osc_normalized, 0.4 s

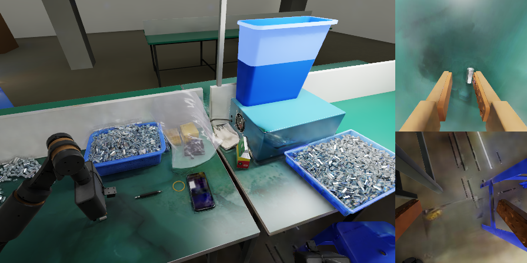R 512 -420 -257, 52 -1 -85, -2 -100 0, 72. L 561 303 38, 2 -1 -100, -90 -44 -1, 19. Base. Camera 224 -1 590, 80 -1 -60, -3 -100 -2

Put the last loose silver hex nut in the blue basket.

[0.000, 0.000, 0.000, 0.000, 0.000, 0.000, -1.00, -0.063, 0.023, -0.037, 0.017, 0.042, -0.074, 0.46, 0.000, 0.000, 0.000]
